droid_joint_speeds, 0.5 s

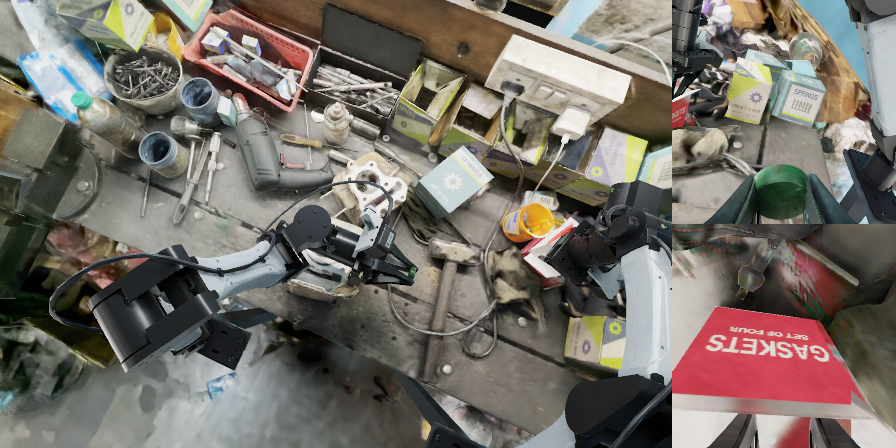R joints 2 130 112 -72 -2 110, 438 -288 64, -1 3 -100, -95 31 2, 27. L joints -31 101 37 62 57 -21, 268 -16 190, 3 -100 -1, -93 -3 36, 23. Camera 184 74 844, 17 8 -98, 42 -91 0

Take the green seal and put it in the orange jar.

[-0.05, -0.21, 0.17, -0.17, -0.22, -0.25, 0.59, 0.00, 0.00, 0.00, 0.00, 0.00, 0.00, 0.88]
